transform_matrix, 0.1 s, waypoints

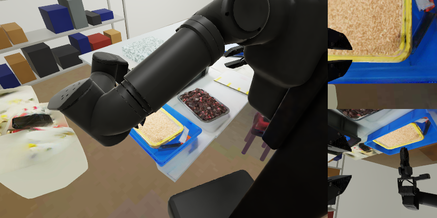R 308 -49 280, 21 94 -27, 6 26 96, 45. L 242 383 69, 2 -6 -100, -35 93 -7, 21. Camera -314 452 657, 70 -23 -67, -32 -95 0
right matrix: -0.977 0.060 0.207 0.308 0.215 0.264 0.940 -0.049 0.002 0.963 -0.271 0.280; gripper: 0.045
left matrix: -0.935 -0.354 0.025 0.242 -0.355 0.933 -0.064 0.383 0.000 -0.069 -0.998 0.069; gripper: 0.021

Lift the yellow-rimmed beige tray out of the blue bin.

right matrix: -0.976 0.062 0.207 0.308 0.216 0.264 0.940 -0.049 0.004 0.963 -0.271 0.280; gripper: 0.044
left matrix: -0.933 -0.360 0.023 0.242 -0.361 0.930 -0.067 0.383 0.003 -0.071 -0.997 0.056; gripper: 0.020
